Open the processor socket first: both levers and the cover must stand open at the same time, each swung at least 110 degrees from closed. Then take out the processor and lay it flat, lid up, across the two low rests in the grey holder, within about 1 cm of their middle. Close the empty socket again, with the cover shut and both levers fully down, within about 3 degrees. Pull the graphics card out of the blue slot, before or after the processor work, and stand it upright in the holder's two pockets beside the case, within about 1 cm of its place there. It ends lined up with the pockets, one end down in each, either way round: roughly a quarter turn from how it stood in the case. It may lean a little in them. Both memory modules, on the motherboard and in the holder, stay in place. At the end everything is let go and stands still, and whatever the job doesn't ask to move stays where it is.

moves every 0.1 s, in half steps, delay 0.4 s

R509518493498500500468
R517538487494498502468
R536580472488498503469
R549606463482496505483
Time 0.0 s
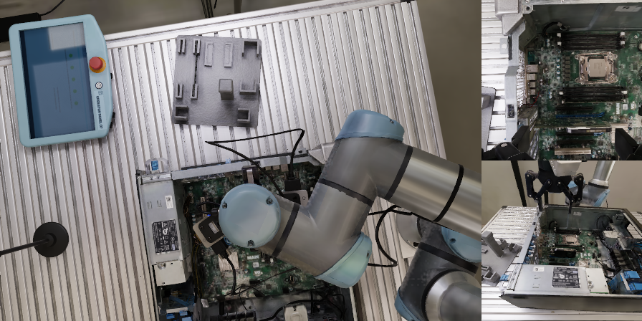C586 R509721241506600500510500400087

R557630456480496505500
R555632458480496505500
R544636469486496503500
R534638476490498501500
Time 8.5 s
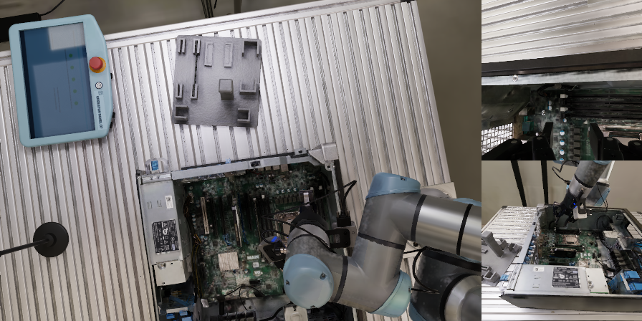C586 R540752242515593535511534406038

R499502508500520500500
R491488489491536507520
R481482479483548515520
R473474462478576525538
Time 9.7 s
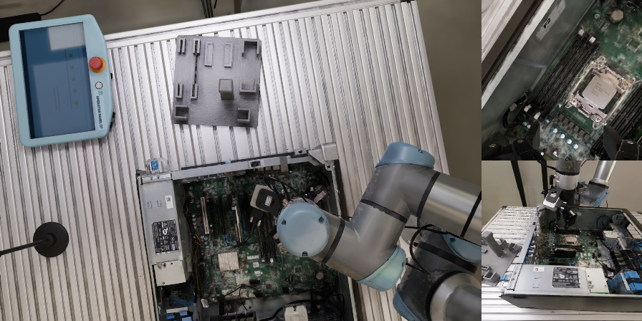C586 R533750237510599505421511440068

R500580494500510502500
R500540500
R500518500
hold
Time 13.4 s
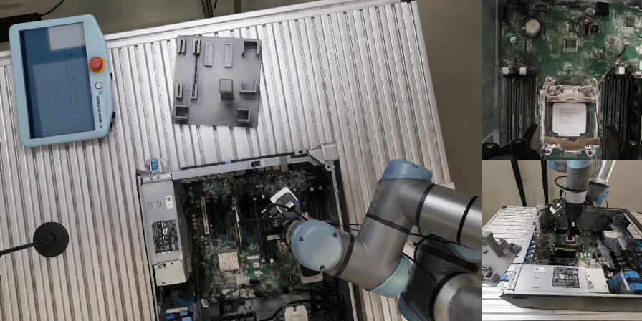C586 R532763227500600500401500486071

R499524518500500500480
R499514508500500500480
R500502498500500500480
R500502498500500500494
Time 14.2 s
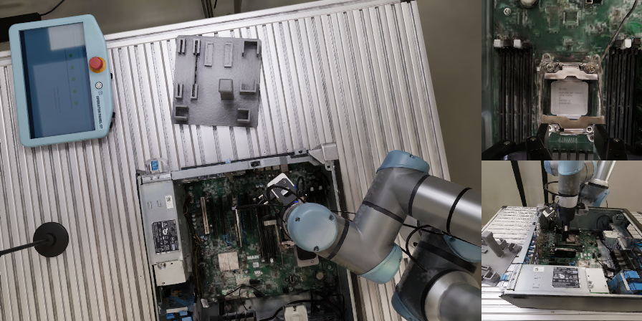C586 R531767234500600500401500486050

R502470476
R502472470
R505476460
R505476454
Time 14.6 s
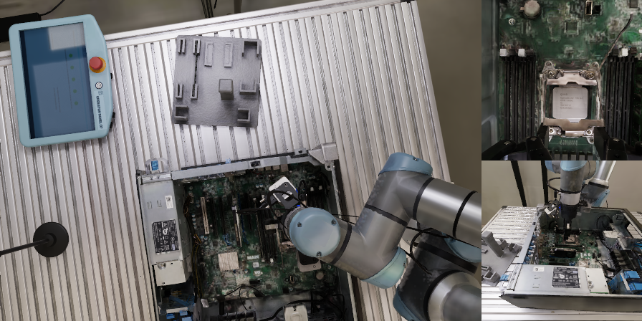C586 R531764232500600500401500486050

R506486448
R506492446
R506502450
R505506454
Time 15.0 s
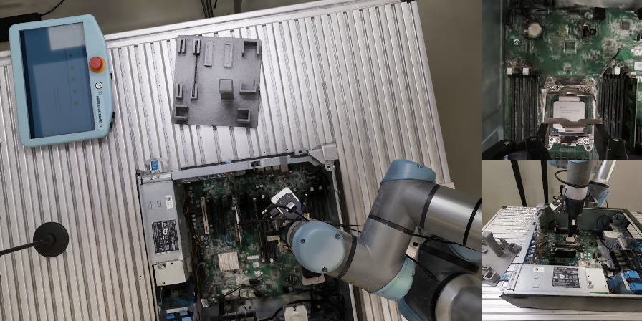C586 R532759226500600500401500486050

R505512464
R504516470
R503514484
R501508492
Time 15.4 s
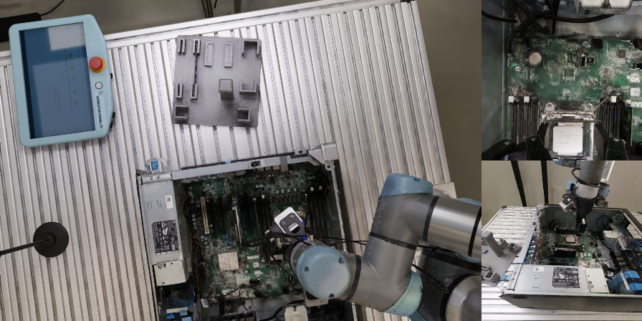C586 R533758217500600501401500486050

R499504516
R497502536
R493516566
R492526582
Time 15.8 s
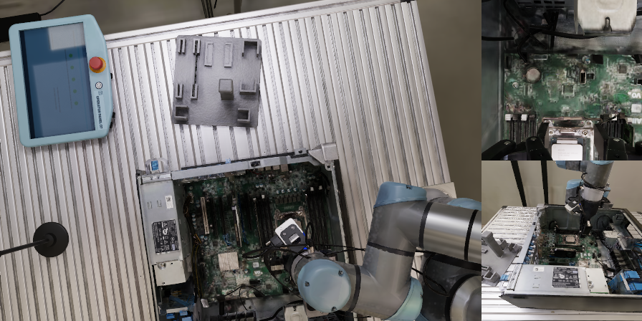C586 R534760212500600501401500486050

R494542562
R498546530
R500534504
R502516502
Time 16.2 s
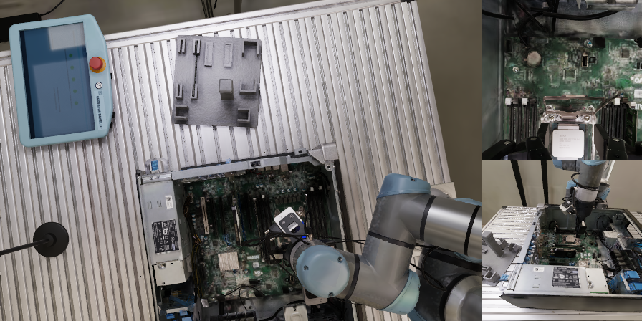C586 R533761220500600500401500486050

hold
hold
hold
hold
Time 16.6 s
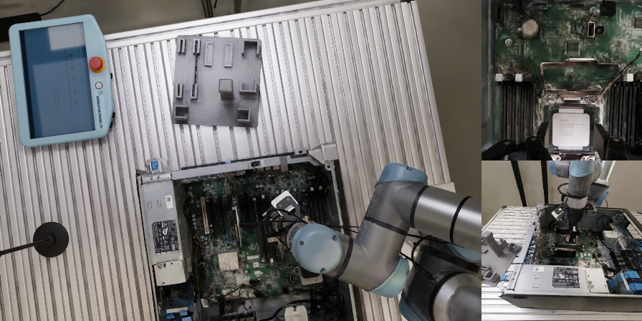C586 R533768225500600500401500486050

R500506500
R500510500
R500514500
R500514500
R500510500
R500506500
R500502500500500498480
R500502500500500498480
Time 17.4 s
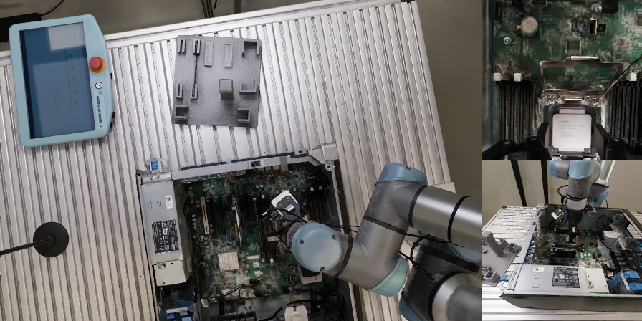C586 R533770226500600500401500486050

R500502500500500500481
R500500500500500500488
R500496498500500500488
R500492498498500500488
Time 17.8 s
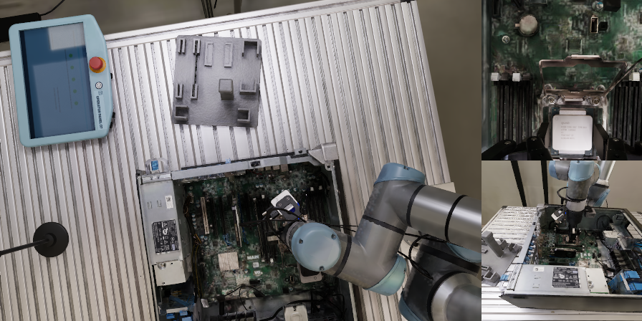C586 R533771226500600500401500486046

R498470500
R496450500
R496420500
R498406500
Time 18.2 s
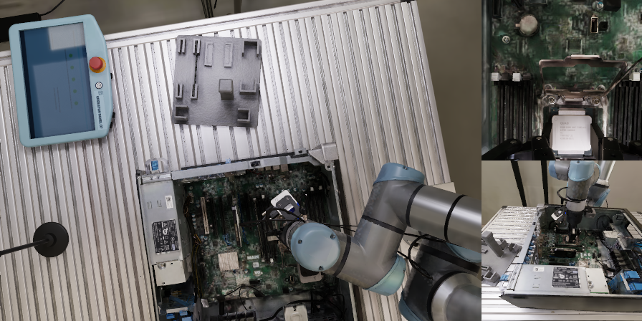C586 R533771226500600500401500486042

R498418500
R498442500
R500474500
R498486500
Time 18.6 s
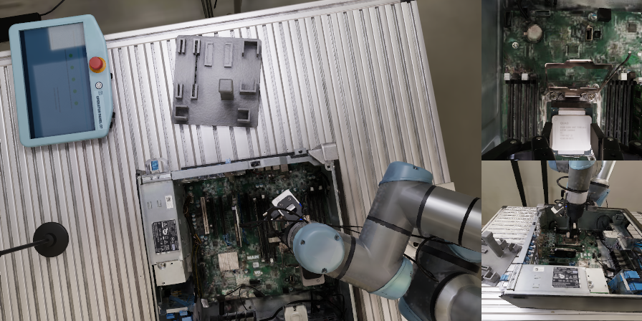C586 R533761226500600500401500486042

hold
hold
hold
R489482509500494500490
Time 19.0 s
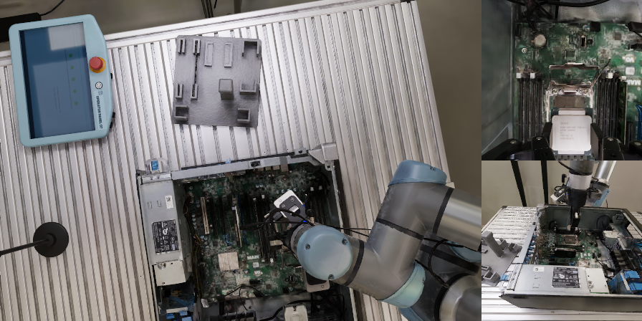C586 R533752226500600500401500486042

R483464519500490500490
R465426542500476500490
R454402557500468500490
R438394588502456500490
R434406606502452498490
R433440630500448498490
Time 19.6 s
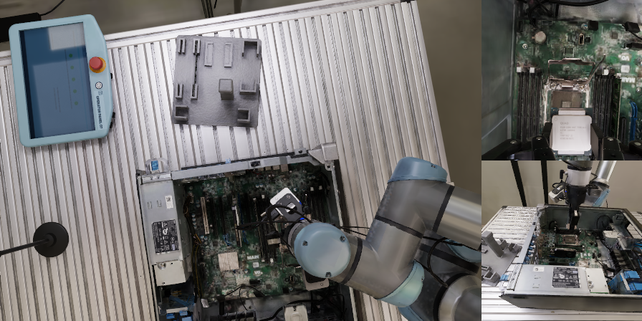C586 R531747228500600500402500482042

R432462638500446500490
R433488648500446500490
R433496648500446500490
R435504652500446500490
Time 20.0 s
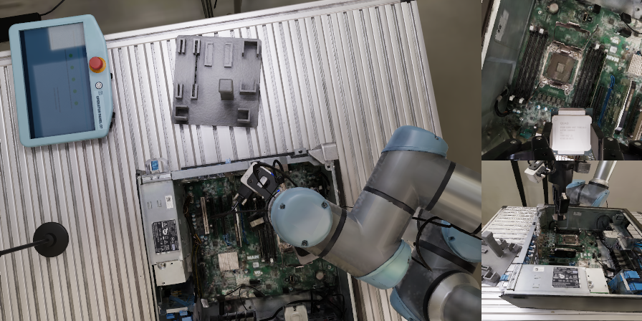C586 R520730243500600501410500456042

R437504652500446500490
R435502650500448500490
R435502650500448500490
R439516648500448500490
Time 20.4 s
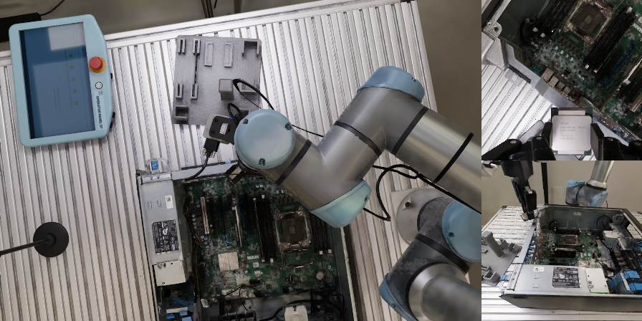C586 R508727269500600500430501429042

R443528648500448500490
R454562637500452500490
R465586628500458500490
R483616601500468500490
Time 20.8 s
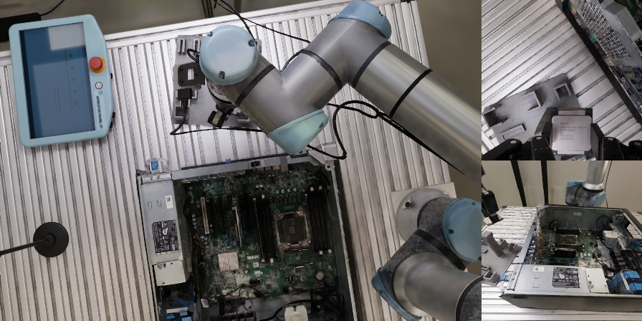C586 R496727296500600501457501410042

R492622584500476500490
R500604554500484500490
R503578536498488500490
R503538516
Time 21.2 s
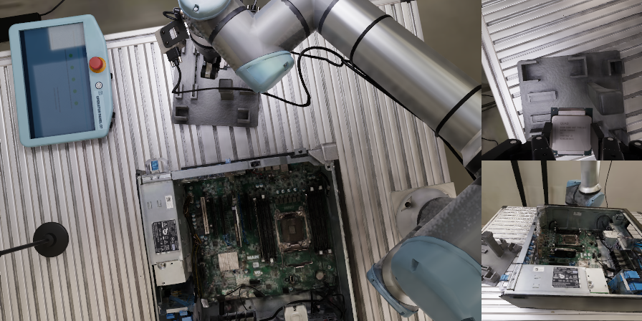C586 R489739320500600501485501401042

R502518506
hold
hold
R500524500
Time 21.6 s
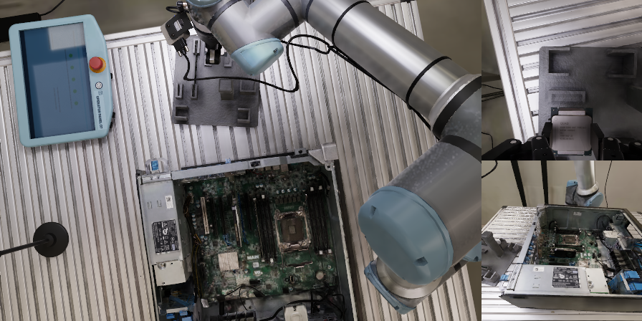C586 R488755330500600501495500400042

R500546500
R502574500
R502584498
R502568498
R500544498
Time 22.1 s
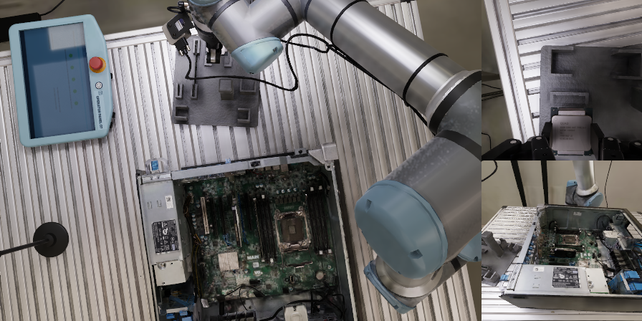C586 R488758330500600500496500400042

R500520500
R500516498
R502510498
R502508498
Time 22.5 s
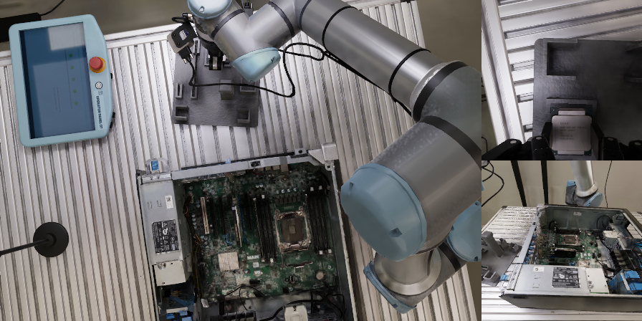C586 R488770330500600500496500400042

R500504500500502498514
R500502500500502498513
R500502500500500498513
R500502498500500500506
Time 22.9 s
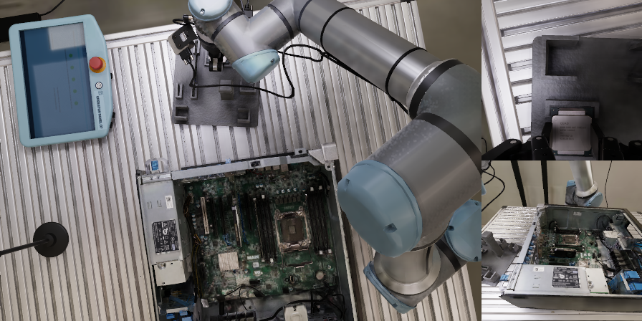C586 R488773330500600500496500400042

hold
hold
hold
hold
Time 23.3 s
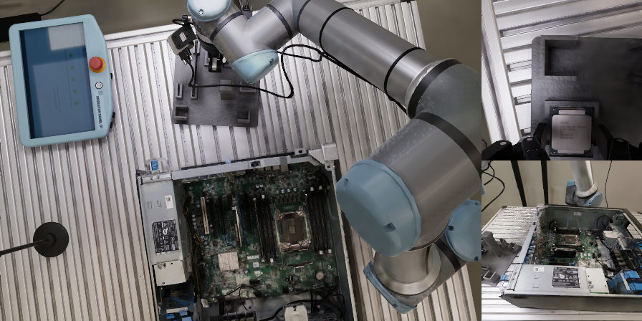C586 R488773330500600500495500400055

R500478500
R500454500
R500402496500500500475
R499370490502500500475
R498342474502500502475
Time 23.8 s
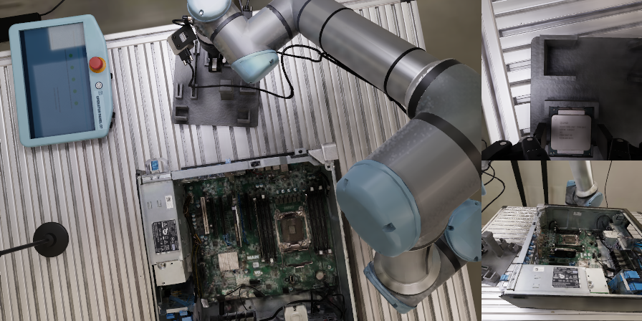C586 R488773330500600500495500400055

R497342460502500500490
R507352432500498500470
R514368411500496500470
R539414380500492502470
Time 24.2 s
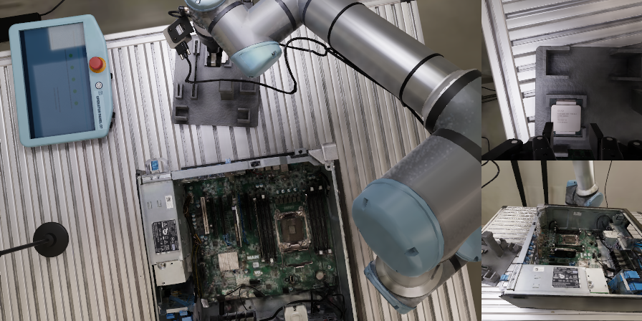C586 R488757328501600500495500400035

R552452363500492502482
R565484350500490500500
R565490352502490500500
R567496350502488500500
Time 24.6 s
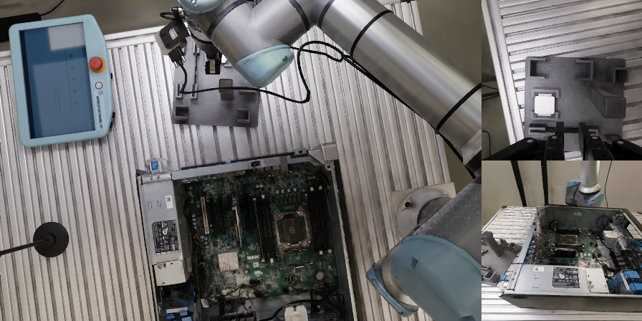C586 R490732316500600500496500400011

R569498350502488500500
R567498352500488500500
R569500352500490500500
R567504352500490500500
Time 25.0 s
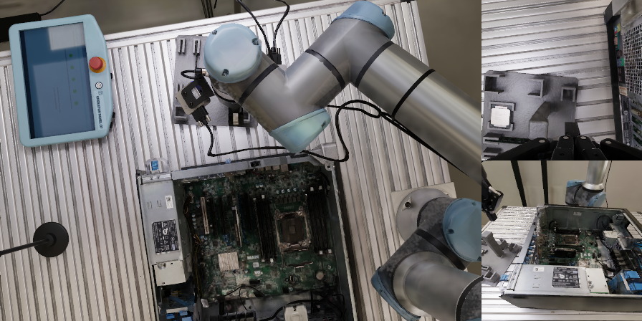C586 R501728289500600500503500400000

R565508348500492500500
R559522350500494500500
R557530350
R553542351
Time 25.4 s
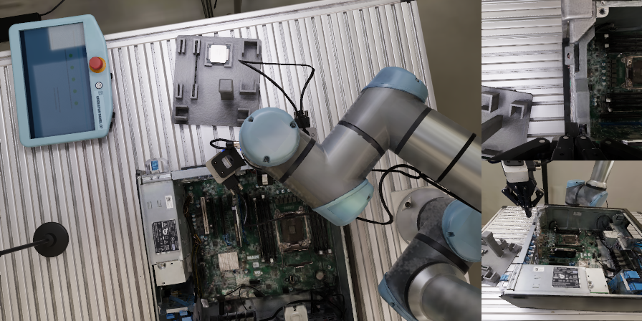C586 R513728263500600500510500400000

R550546353
R548554353
R548558355
R539582380
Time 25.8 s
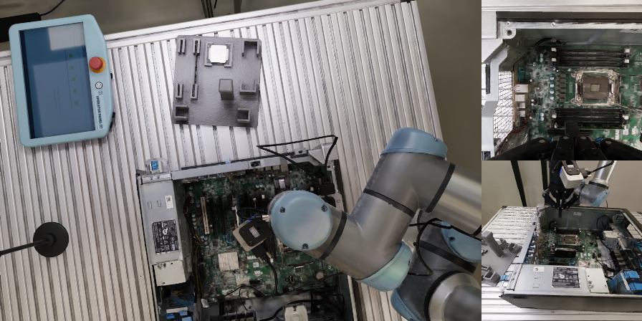C586 R524732235500600500513500401000

R531604406
R515602451
R508578476
R500540498
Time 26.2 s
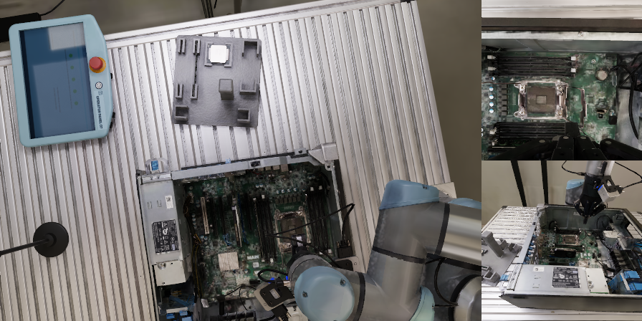C586 R533742209500600501513501401000

R502516500
hold
hold
hold
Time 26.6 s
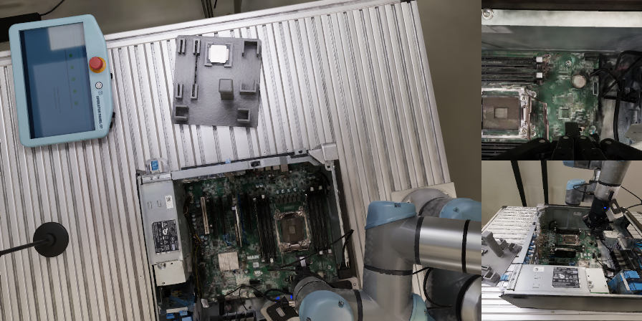C586 R535758200500600501513501401000

hold
R499492510
R499484518500498500500
R496480530
R494480534
R491484541
R491488545
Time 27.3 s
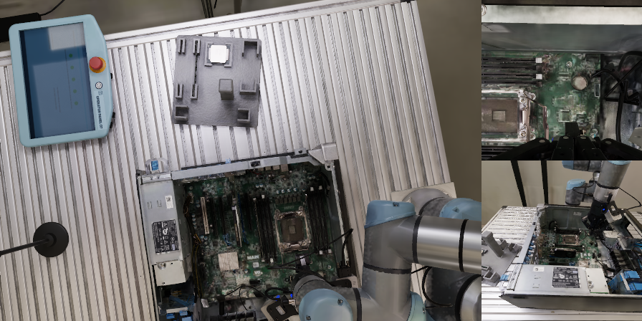C586 R536759201500600501513500401000

R490492557
R489494563
R489504567
R491512564
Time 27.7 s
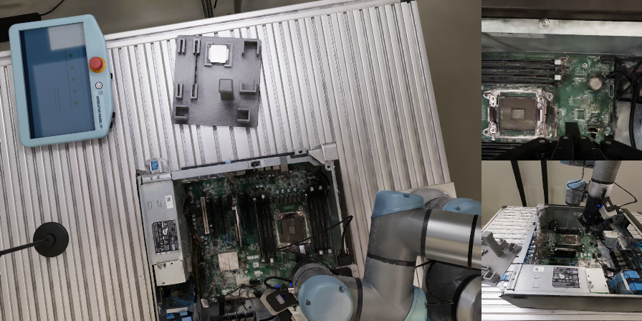C586 R535756207500600500514500401000

R492526560
R492532556
R493540546
R493542540
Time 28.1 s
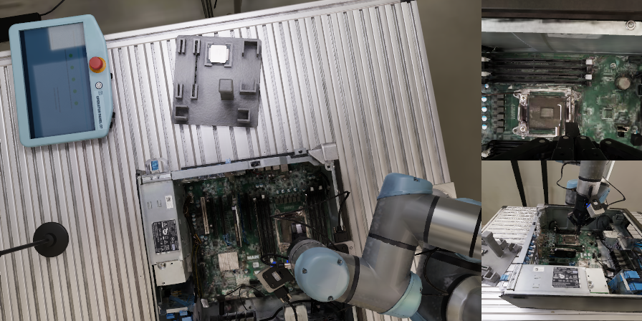C586 R533756218500600500514500401000

R496542528
R499540520
R499532510
R500528506
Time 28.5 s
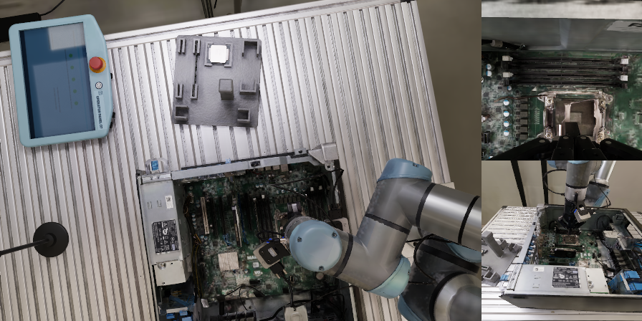C586 R532761228500600500514500401000

R500518504
R500512502
R500504502
hold
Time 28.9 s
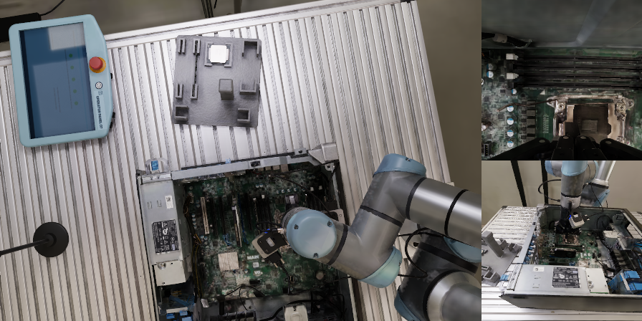C586 R531768231500600500514500401000

hold
hold
R499486508506500496500
R501472514512500495500
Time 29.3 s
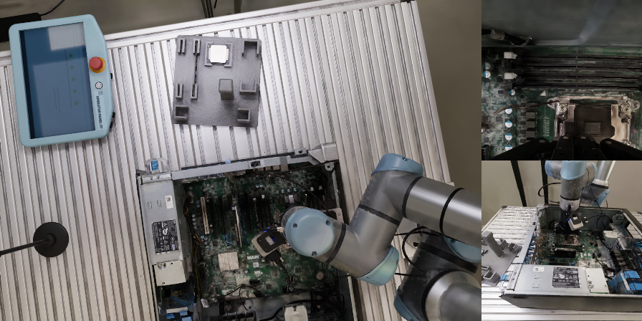C586 R531770231500600500514500401000

R499456544523498492500
R499454568527498490500
R500454588531498488500
R506456589529498486500
R527470568521498483500
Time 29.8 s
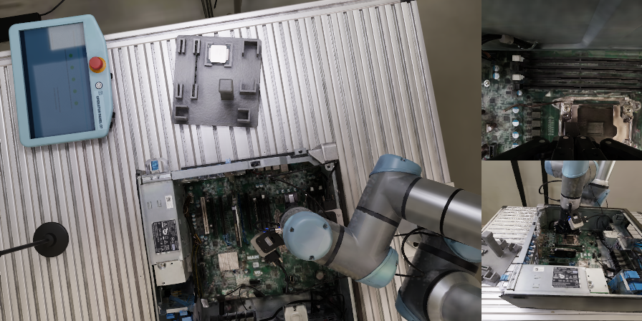C586 R532767233503600505514505401000

R545482545513498481500
R537488509505500488500
R519484489498500494500
R504480472492502499500
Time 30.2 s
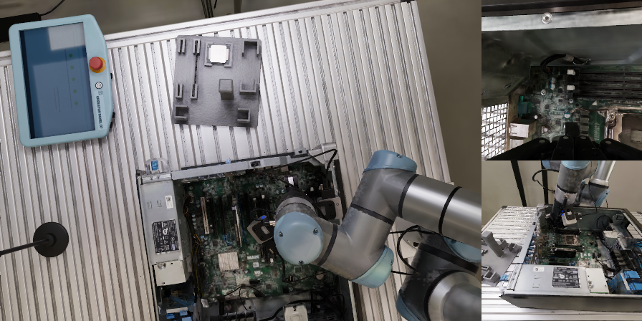C586 R533759247510597523516521404000

R502480468486502499500
R503484460482504499500
R503488454480504497500
R506492442478506496500
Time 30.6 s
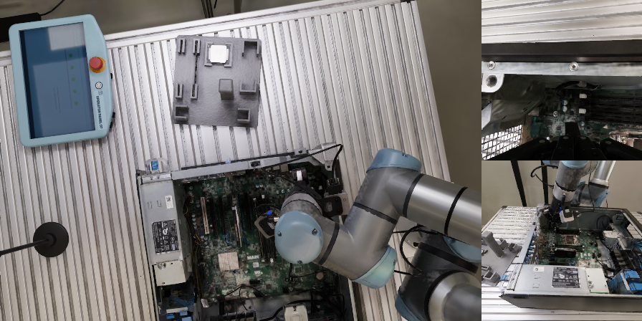C586 R538757249517595525518522404000

R509494434478504496500
R511504431482504499500
R511514435488502499500
R510528441494502500500
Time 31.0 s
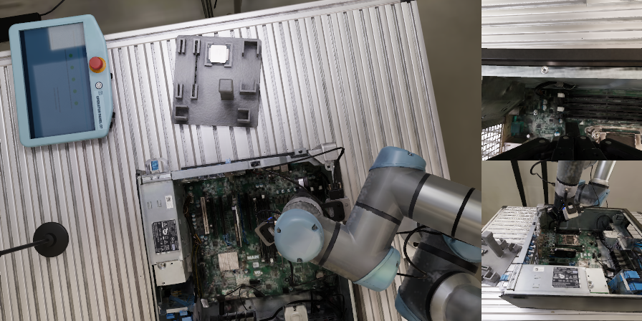C586 R539754242519597514516511402000

R510536445
R509544453
R509546459
R508544472
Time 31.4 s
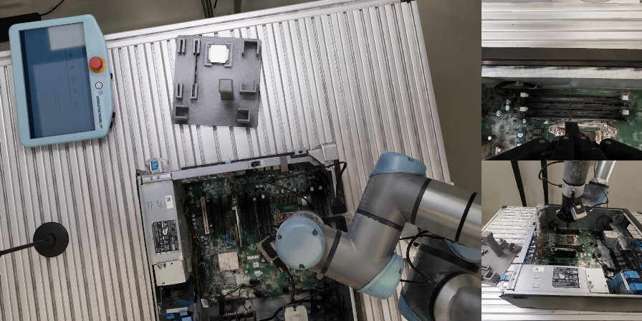C586 R541756230521598504514501401000

R506542478
R505534488
R503528490
R502516496
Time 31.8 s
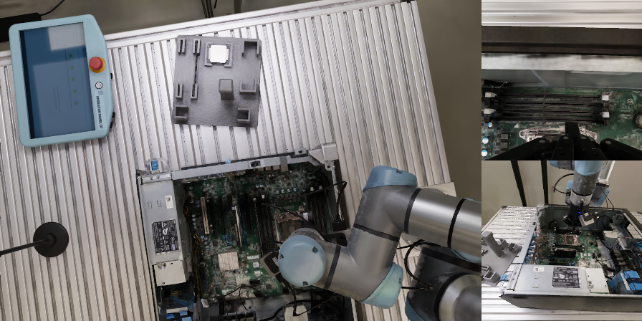C586 R543763222521598503514501401000

R500512498
R500506500
hold
hold
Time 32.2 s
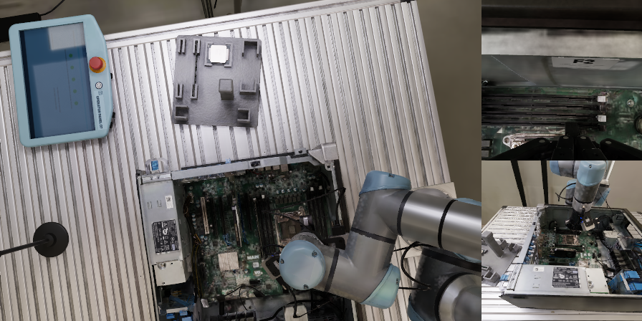C586 R544769220521598503514501401000

hold
R495482490500500504500
R489464479499500510500
R474448448497500518500
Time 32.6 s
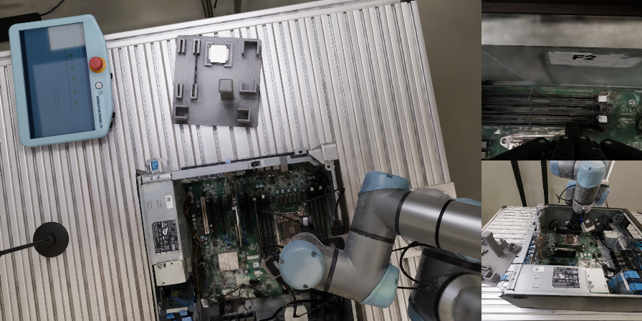C586 R544770220521598503514501401000

R463446427496500524500
R452448408496500524500
R448450410496500526500
R437464431497500518500
R429478455499500512500
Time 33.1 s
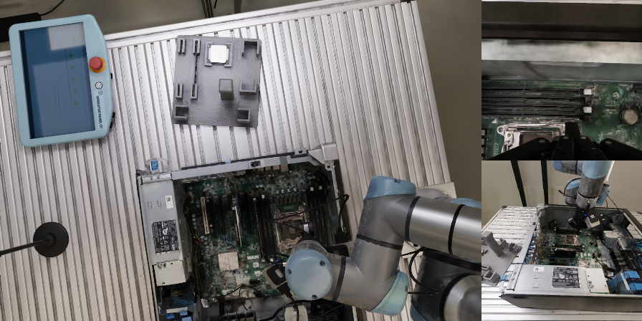C586 R541764215514599502514500401000

R448484492
R475482512
R494480532
R491480535
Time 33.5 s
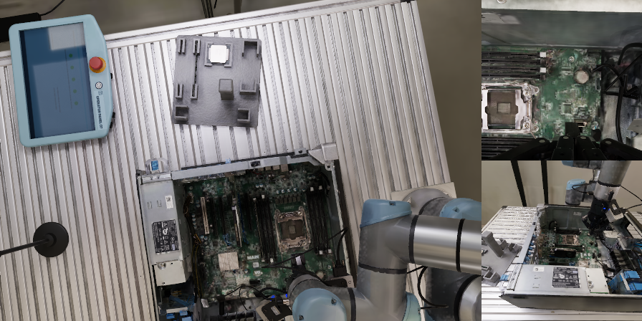C586 R532756200501600500514500401000

R491484545
R490484551
R490490561
R489494567
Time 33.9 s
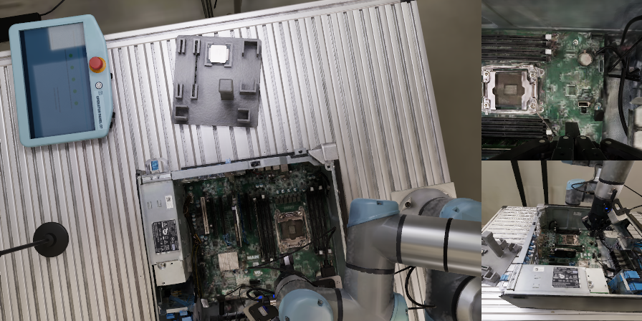C586 R527754202500600501514501401000

R489508573
R489520575
R491534570
R492542562
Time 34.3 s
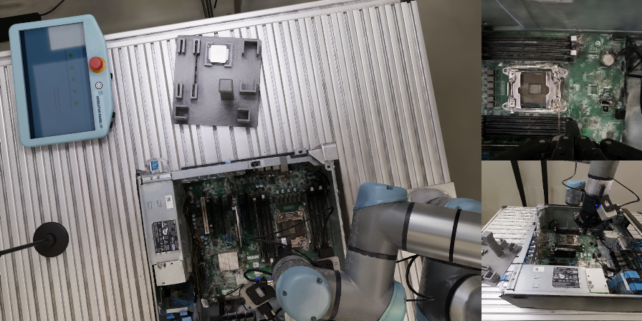C586 R525752212500600501514501401000

R494550550
R495554544
R498552530
R498548522
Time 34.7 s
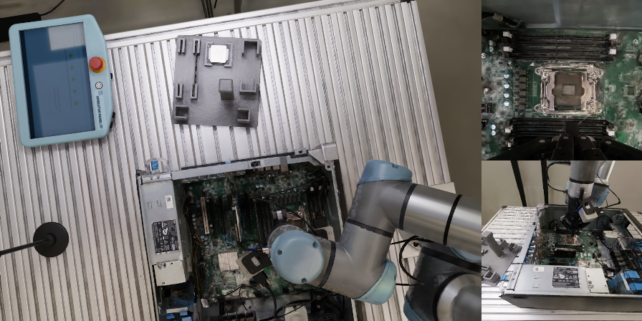C586 R523756225499600501514501401000

R501536512
R501530510
R502518506
R500514502
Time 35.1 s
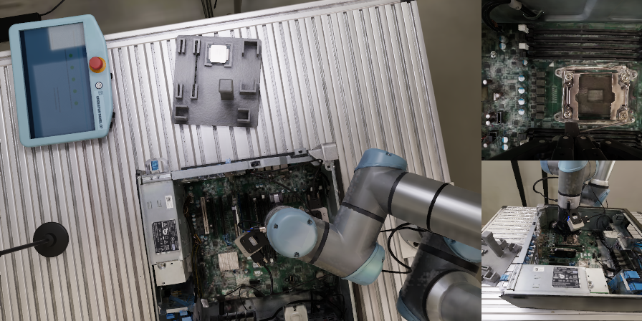C586 R523765232499600501514501401000

R500506500
hold
R500500500
R500500500
